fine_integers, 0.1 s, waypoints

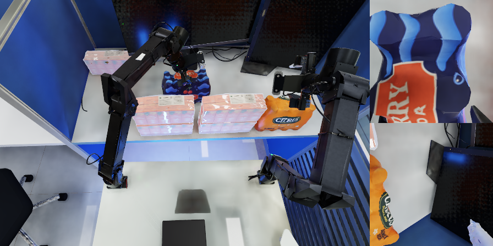R 251 -344 309, 70 0 -71, 71 -1 70, 87. L 409 3 158, 11 -40 -91, -99 -12 -7, 86. Camera -181 38 828, 47 -2 -88, -3 -100 1
25135,-34403,30915,17734,17641,7254,8720,40901,281,15821,21335,-19158,5231,8592

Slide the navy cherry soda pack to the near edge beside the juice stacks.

25133,-34403,30910,17725,17641,7218,8760,40026,4807,14821,22241,-19299,3962,8116
